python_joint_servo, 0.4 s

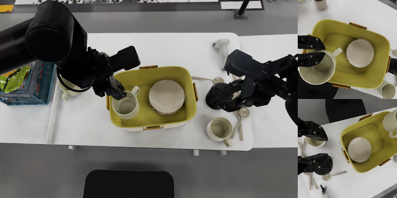R joints -93 -95 105 -114 -30 30 56, 358 -421 240, 13 32 -94, 93 -38 0, 35. L joints -78 10 -78 -86 94 85 23, 398 -75 219, 9 -21 -97, -95 -32 -1, 6. Camera 141 -202 845, 35 5 -94, -1 -100 -5
right.servo_j([-1.619, -1.664, 1.828, -1.984, -0.518, 0.525, 0.974])
right.gripper.move(0.035)
left.servo_j([-1.364, 0.169, -1.359, -1.502, 1.642, 1.480, 0.406])
left.gripper.move(0.006)

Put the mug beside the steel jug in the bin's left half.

right.gripper.move(0.034)
left.servo_j([-1.345, 0.171, -1.580, -1.472, 1.498, 1.261, 0.252])
left.gripper.move(0.000)
